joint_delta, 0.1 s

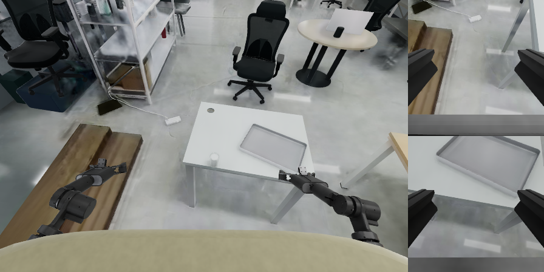R joints -101 77 101 -99 24 44 -12, 591 -419 232, 73 -1 -68, 0 -100 1, 78. L joints -81 -91 106 -100 18 44 -22, 610 391 251, 76 -3 -65, -1 -100 3, 78. Torso joints 433. Base. Camera 116 0 1014, 66 -2 -75, 0 -100 2

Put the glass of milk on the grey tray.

B509498506
